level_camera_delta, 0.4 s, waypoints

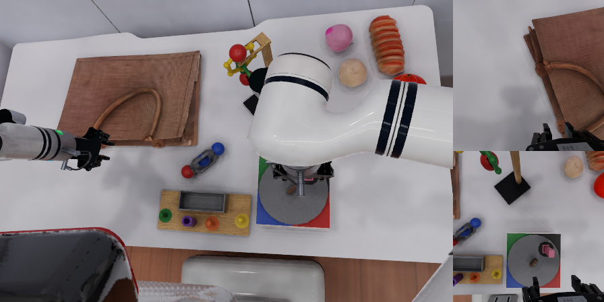R -5 613 118, 0 100 0, 100 0 -2, 54. L -438 697 211, 4 98 19, 36 -19 92, 27. Camera 831, -21 94 26, 98 22 0

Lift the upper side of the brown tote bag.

R500500500 L490513511497463497499
